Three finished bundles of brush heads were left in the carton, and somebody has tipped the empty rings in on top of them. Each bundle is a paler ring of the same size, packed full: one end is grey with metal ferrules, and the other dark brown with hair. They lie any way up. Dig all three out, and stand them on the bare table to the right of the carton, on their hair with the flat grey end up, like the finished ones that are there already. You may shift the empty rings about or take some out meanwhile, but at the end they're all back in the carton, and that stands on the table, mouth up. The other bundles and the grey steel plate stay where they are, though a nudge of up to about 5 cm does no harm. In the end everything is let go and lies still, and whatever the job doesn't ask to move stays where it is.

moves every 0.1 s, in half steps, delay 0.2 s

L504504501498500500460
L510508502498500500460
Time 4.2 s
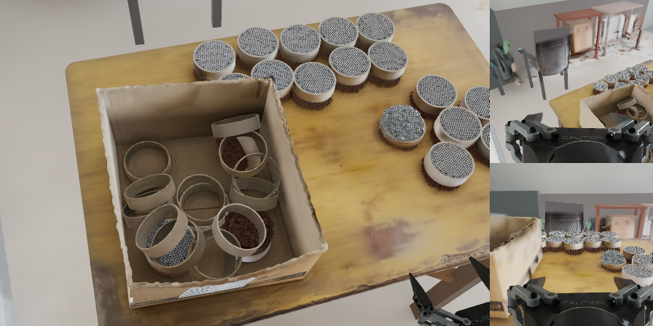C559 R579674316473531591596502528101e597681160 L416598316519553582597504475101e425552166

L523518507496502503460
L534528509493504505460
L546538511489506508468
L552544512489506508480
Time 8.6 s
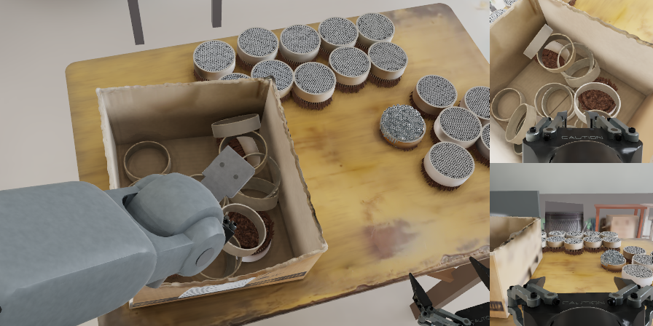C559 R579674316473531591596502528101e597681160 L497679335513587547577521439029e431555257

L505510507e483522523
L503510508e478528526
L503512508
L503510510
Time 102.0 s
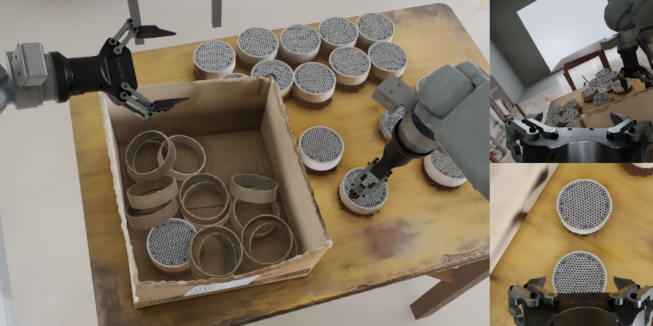C559 R564699362489599507573503568101e571576278 L486643381589523539525547415101e391601268

R472398488505502509500
R455398480506504515500
R433412470507502517500
R418422464507500517500
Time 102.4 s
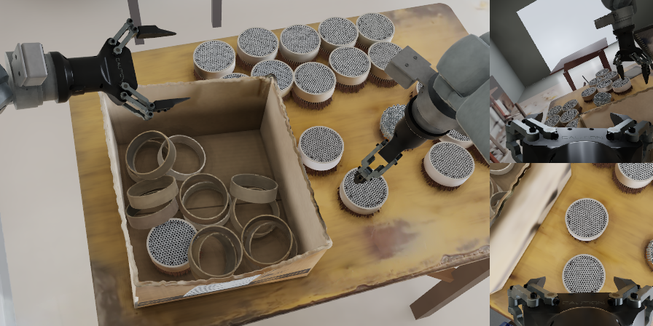C559 R559680360484598510574506567101e571566270 L486643381589523539525547415101e391601268

R420450463504498512500
R431468470503498508500
R433478472503498506500
R457484480
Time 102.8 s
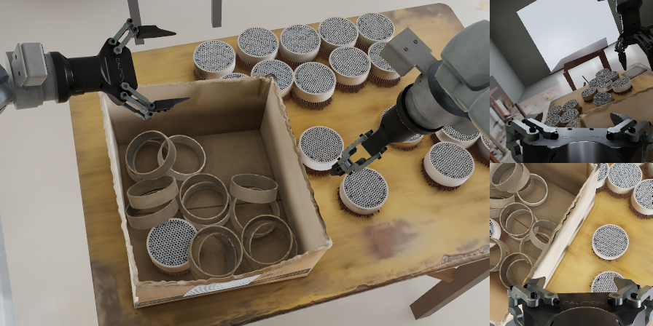C559 R544668354474596514573510567101e571557260 L486643381589523539525547415101e391601268

R452490479500496502500
R442494476503496504500
R429492472503496504500
R452496477
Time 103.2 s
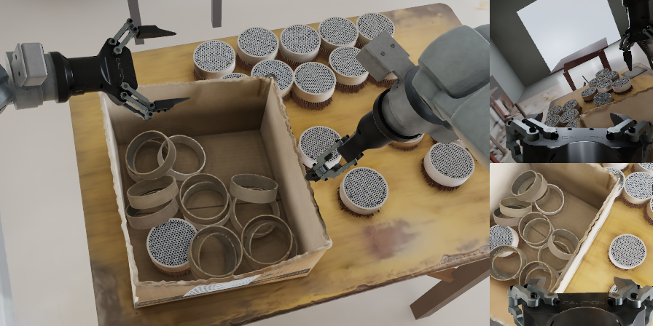C559 R533665350471595516572510569101e569554256 L486643381589523539525547415101e391601268

R452500479502496500500
R442502476
R429502470502496502500
R452502477e505498495
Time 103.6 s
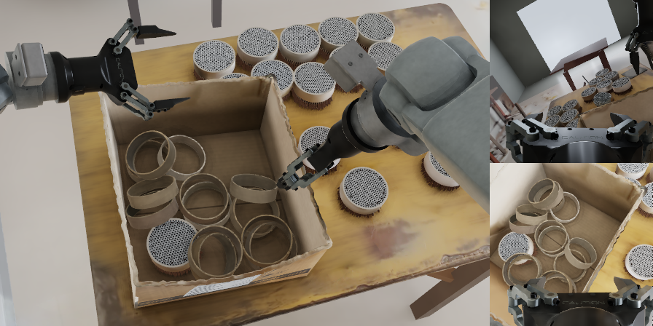C559 R521664346470594517571510570101e566552254 L486643381589523539525547415101e391601268

R454506479500496500500e508500499
R440508477500496502500
R429514468500494500500
R454512477
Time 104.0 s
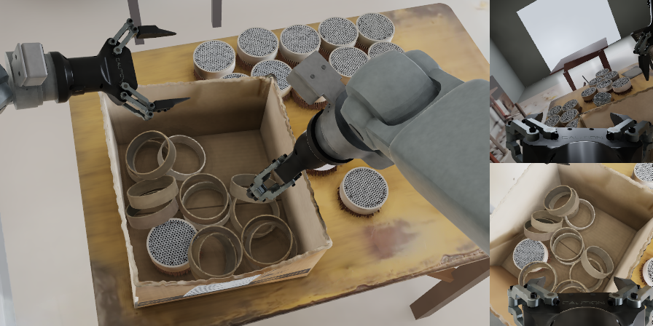C559 R510665342469593518569510572101e564551253 L486643381589523539525547415101e391601268

R455512480e503504506
R444518480502498500500e506508511
R429524468
R454520475
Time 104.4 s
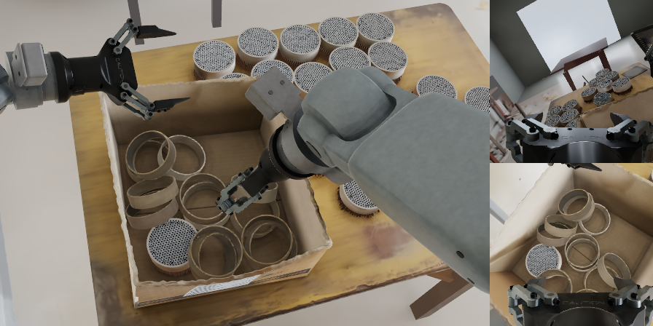C559 R499667338469593518568508573101e561551253 L486643381589523539525547415101e391601268

R459524480500496500500e499512518
R451534481e500518528
R437542471498496500500
R456530478
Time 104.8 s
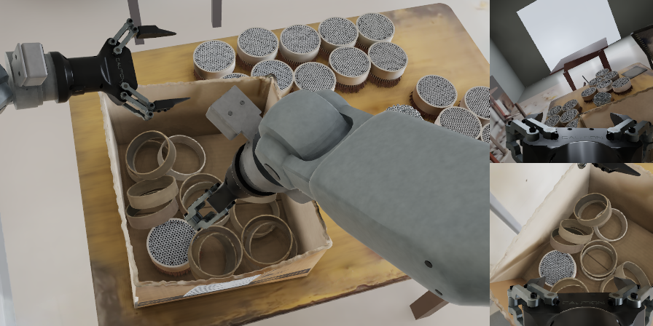C559 R489672334468593518567508574101e560552256 L486643381589523539525547415101e391601268

R472532486e506522529
R479538493500498498500e520530537
R476542487
R480532491
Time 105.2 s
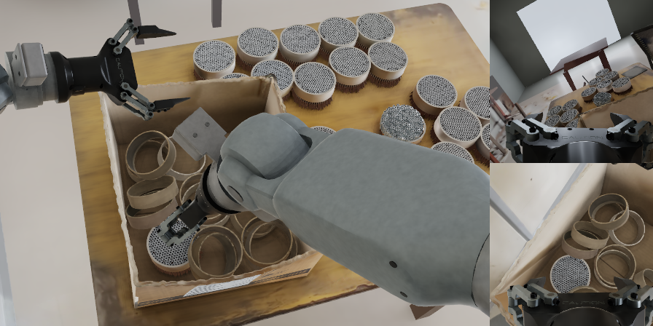C559 R482678331469593518566507575101e558556261 L486643381589523539525547415101e391601268

R485526494e512522525
R489522496e520524525
R491516493
R495514497
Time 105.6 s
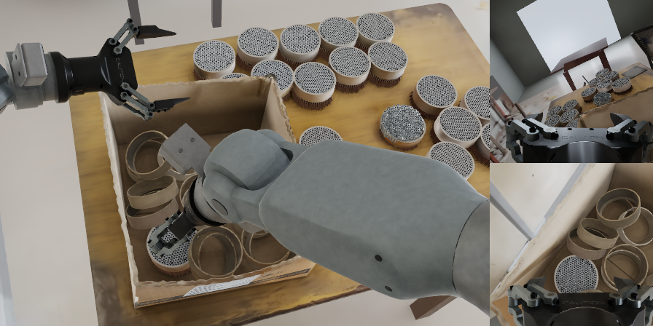C559 R478683330469594518565507575101e559560266 L486643381589523539525547415101e391601268

R498516498
R500518498e517520518
R500518500e521522519
R497514496
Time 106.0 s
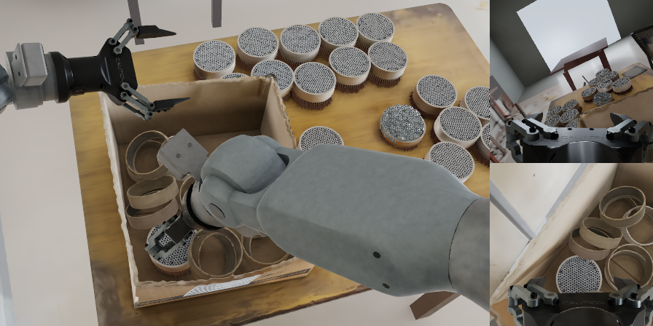C559 R478686330469594518565507576101e561563269 L486643381589523539525547415101e391601268

R498508498
hold
hold
hold
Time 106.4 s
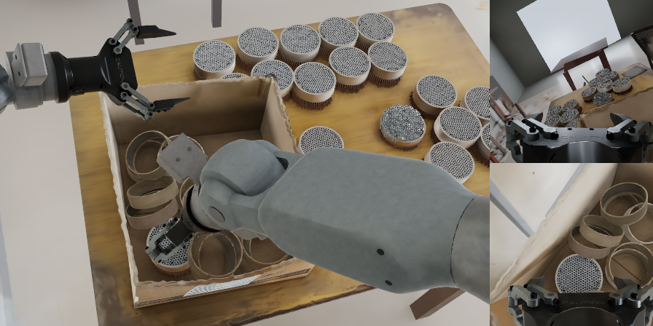C559 R478688330469594517565508576101e562565271 L486643381589523539525547415101e391601268

R498510500
R498518500502500500500
R496538499
R495556497502500498500e501538532
R497560496e506546538
R491548495
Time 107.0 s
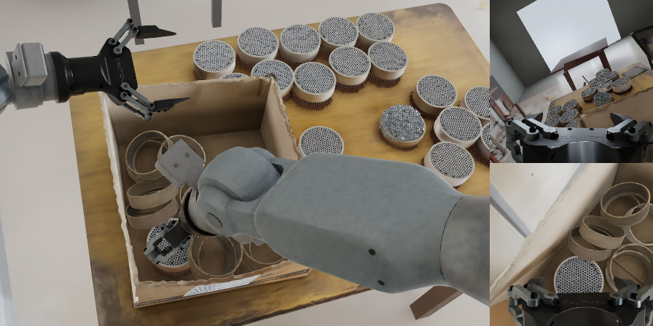C559 R477694331470593520565505575101e562568274 L486643381589523539525547415101e391601268

R494534499
R496526501
R500524500e515532520
R500522502e519534519
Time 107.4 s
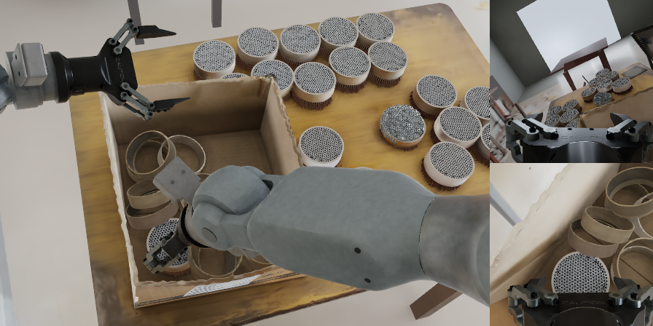C559 R475701330469593519565506576101e562575279 L486643381589523539525547415101e391601268

R498518498
R498514500
R498514500
R498512500e508520511
